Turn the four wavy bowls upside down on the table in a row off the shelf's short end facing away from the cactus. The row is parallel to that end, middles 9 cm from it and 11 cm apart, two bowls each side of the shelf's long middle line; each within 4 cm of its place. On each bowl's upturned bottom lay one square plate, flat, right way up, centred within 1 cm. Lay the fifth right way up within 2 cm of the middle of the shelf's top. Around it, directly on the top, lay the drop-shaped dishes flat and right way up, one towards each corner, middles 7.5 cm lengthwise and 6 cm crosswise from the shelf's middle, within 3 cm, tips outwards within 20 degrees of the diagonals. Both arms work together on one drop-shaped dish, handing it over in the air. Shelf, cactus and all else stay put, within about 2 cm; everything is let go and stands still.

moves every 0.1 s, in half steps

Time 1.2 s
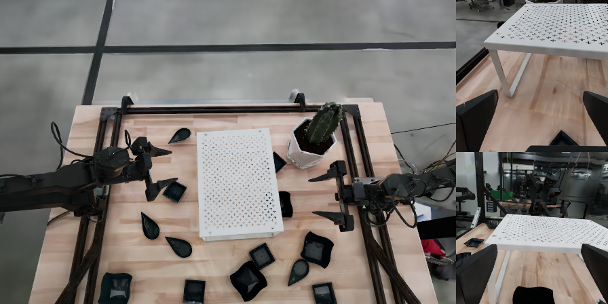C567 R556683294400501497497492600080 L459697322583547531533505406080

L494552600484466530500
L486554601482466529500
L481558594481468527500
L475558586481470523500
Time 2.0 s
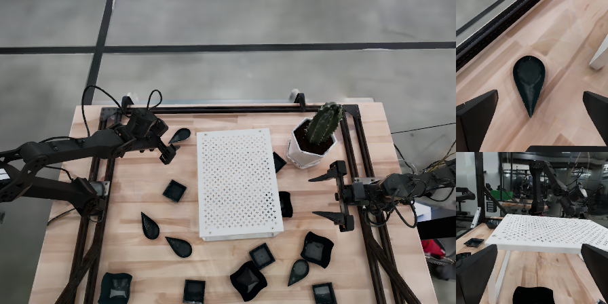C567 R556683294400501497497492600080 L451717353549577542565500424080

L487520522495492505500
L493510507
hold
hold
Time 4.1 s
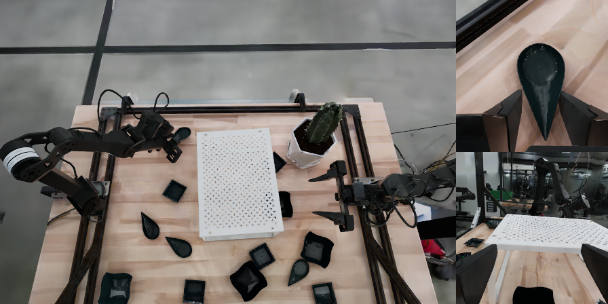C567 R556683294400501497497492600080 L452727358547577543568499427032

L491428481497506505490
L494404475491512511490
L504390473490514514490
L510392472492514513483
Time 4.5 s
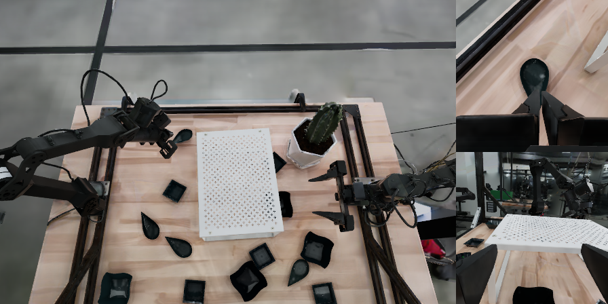C567 R556683294400501497497492600080 L452708353545582536563500422000

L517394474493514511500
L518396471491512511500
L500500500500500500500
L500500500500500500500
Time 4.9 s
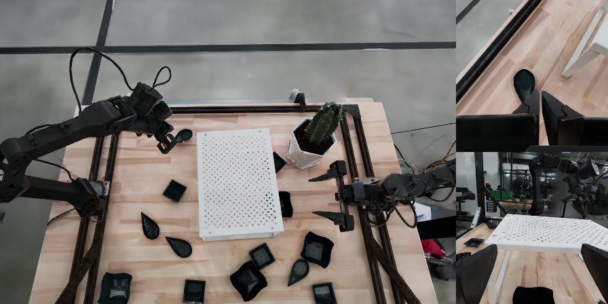C567 R556683294400501497497492600080 L455696351543584531559500419000

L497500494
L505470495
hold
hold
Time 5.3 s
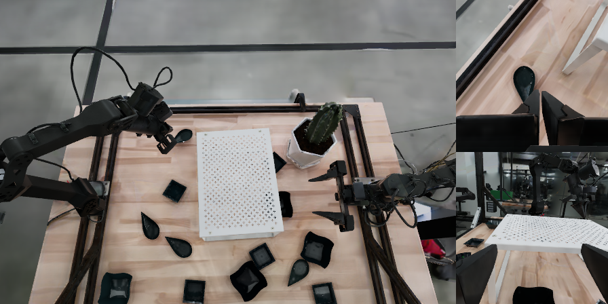C567 R556683294400501497497492600080 L455695350542585530558500419000

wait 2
L500506502
L503520508502496498500
L504540514503494494500
L500558518505492493500
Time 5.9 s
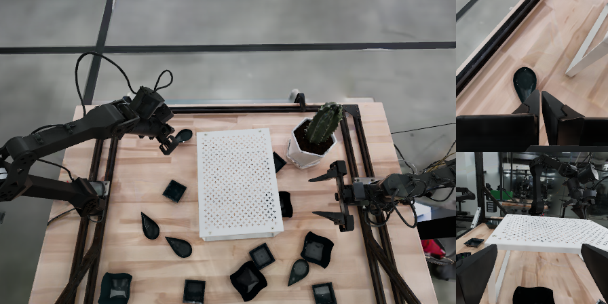C567 R556683294400501497497492600080 L455700352544584533560500420000

L497566519507490491500
L492570513507490491500
L487566510507488489500
L485554506507490491500
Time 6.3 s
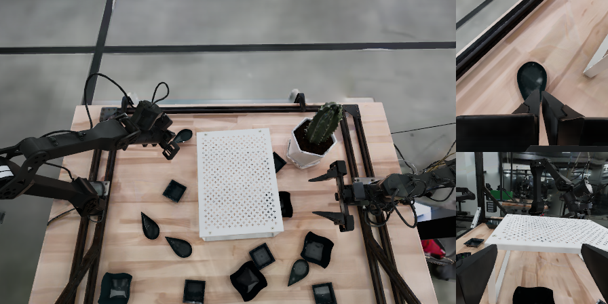C567 R556683294400501497497492600080 L453713354547579540566499424000

L486540504505492493500
L490526501503494495500
L496510501
hold
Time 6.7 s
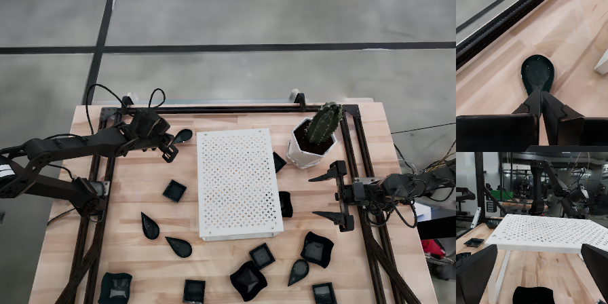C567 R556683294400501497497492600080 L452718354547577543568499427000

hold
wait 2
L503510504500500500540
L505518505500500500540
L505522507500500500540
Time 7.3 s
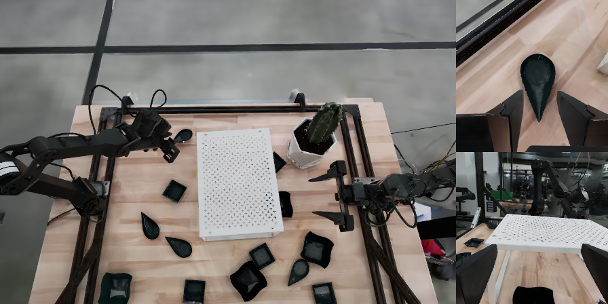C567 R556683294400501497497492600080 L452720355547577543568499427036

L507522507500500500533
L507524507500498500520
L507524507500498500509
L507522507
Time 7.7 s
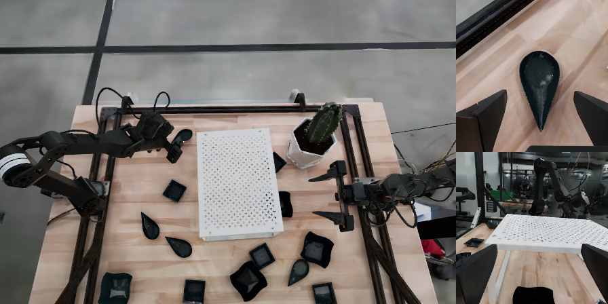C567 R556683294400501497497492600080 L454725356547577543569499427062

L507522505
L507522505
L507524505
L503514504500500500460
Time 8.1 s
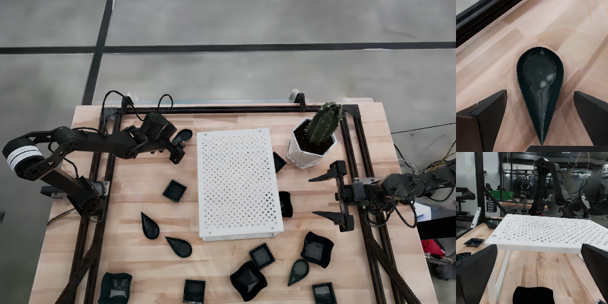C567 R556683294400501497497492600080 L455729357547577543569499427056

L500504502500500500460
L500500502500500500460
L500500500500500500467
L500500500500500500468
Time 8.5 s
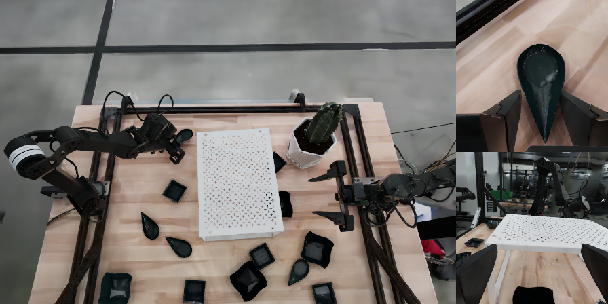C567 R556683294400501497497492600080 L455729357547577543569499427034

L500500500500500500468
L495480497
L491462491
L496434488499508504490
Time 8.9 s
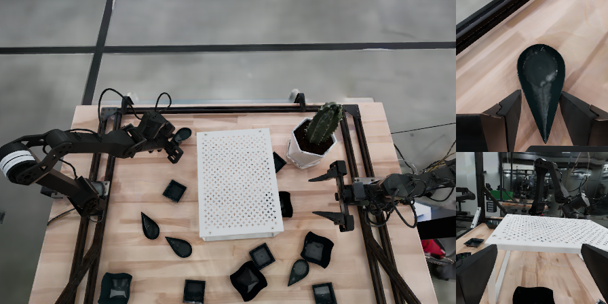C567 R556683294400501497497492600080 L454724356547577543568500427034

L507416489497516508490
L524406495497518510490
L532410498499518510490
L538414499499516510490
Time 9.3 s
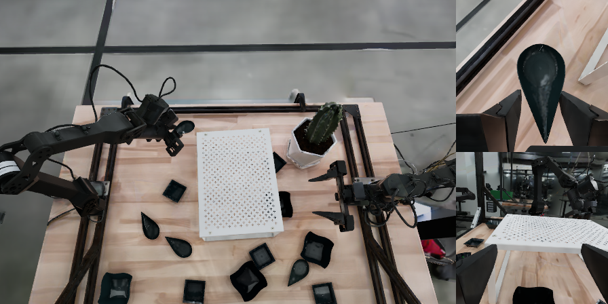C567 R556683294400501497497492600080 L459707356546581536559502419034

L540416501497514508490
L545416504497514508490
L545418504499514508490
L547418504499514508490
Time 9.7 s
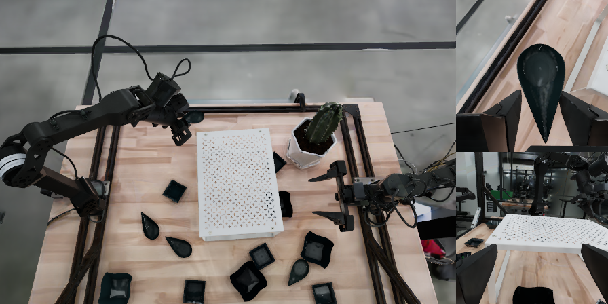C567 R556683294400501497497492600080 L468690356544584530551504414034

L547420504497514506490
L529452504499508504490
L508486501
hold
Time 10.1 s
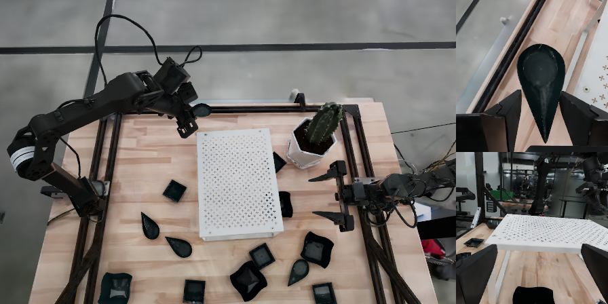C567 R556683294400501497497492600080 L473682357544586527546505411033

hold
hold
L522498481498514500490
L569494430494544499490
L615488365489578495490
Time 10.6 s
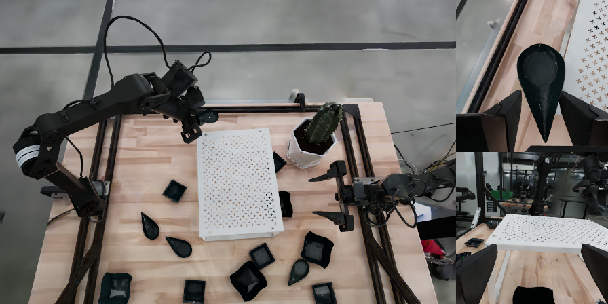C567 R556683294400501497497492600080 L482681348548586516528502404033

L627484323487596494490
L603484324487588492490
L563488372491560493490
L525494444495526497490
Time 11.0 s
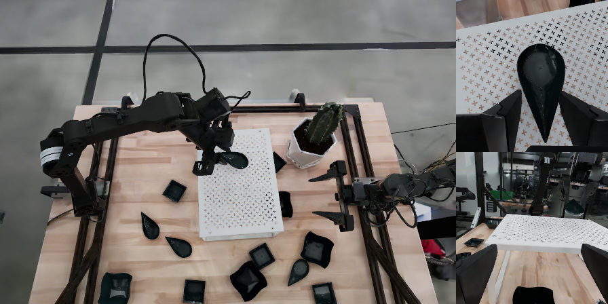C567 R556683294400501497497492600080 L499679319552583482477493403033

L505498491
hold
hold
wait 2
R463476513496506486488
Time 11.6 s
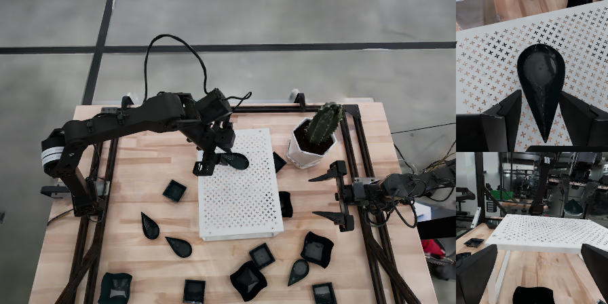C567 R555683294400503498497492600078 L499679319552583482477493403033

R427452528494514473488
R406438535491518467492
R408440535491518465500
R410444535491516465500
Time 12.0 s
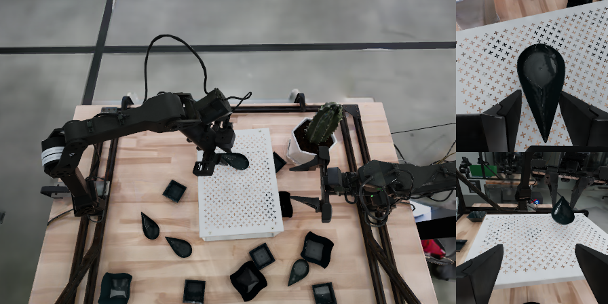C567 R538672300404526509508497600068 L499679319552583482477493403033

R410444535491516465500
R412442536491518465500
R414442534491518465500
R450466521493510479500
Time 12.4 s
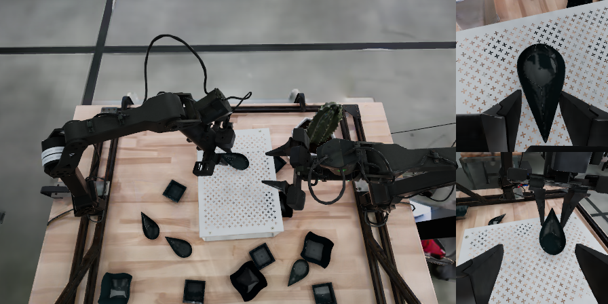C567 R522661307414548517519500598068 L499679319552583482477493403033

R485490508497504492500
R500504500
hold
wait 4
R482530515495500495500
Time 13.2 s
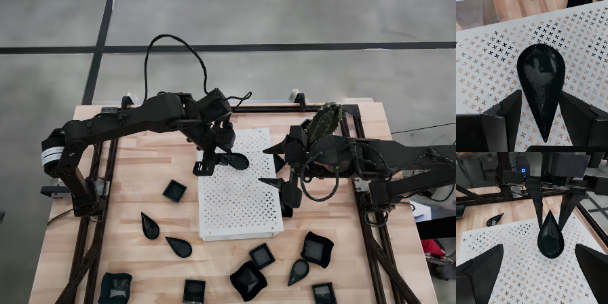C567 R520661308415551517520500598068 L499679319552583482477493403033

R455588542486504486500
R455606553484504484500
R478564529489502491500
R495514505
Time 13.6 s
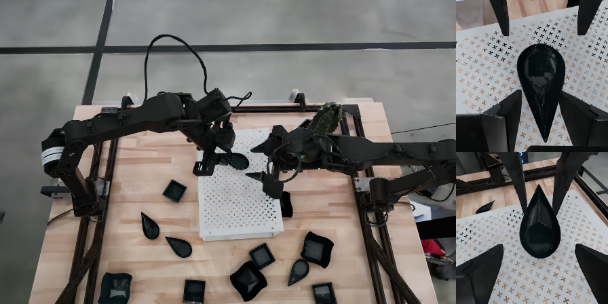C567 R514676315420558514522507597068 L499679319552583482477493403033

hold
hold
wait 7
R494502503
R489506506502500502500
